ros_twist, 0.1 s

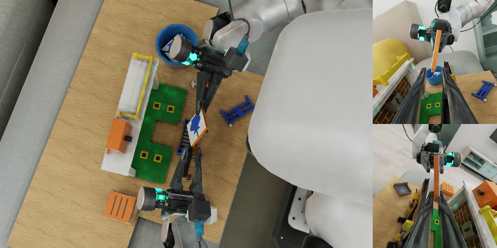R 232 -38 213, -10 99 -10, 87 13 48, 6. L 219 48 204, 17 -97 16, -91 -21 -34, 21. Camera 202 130 955, 6 -17 -98, -94 -34 0

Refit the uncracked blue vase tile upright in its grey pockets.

right_twist: {linear: {x: 0.000, y: 0.000, z: 0.000}, angular: {x: 0.00, y: 0.00, z: 0.00}}
right_gripper: {position: 0.000}
left_twist: {linear: {x: 0.019, y: 0.006, z: 0.003}, angular: {x: 0.31, y: -0.55, z: -0.22}}
left_gripper: {position: 0.023}
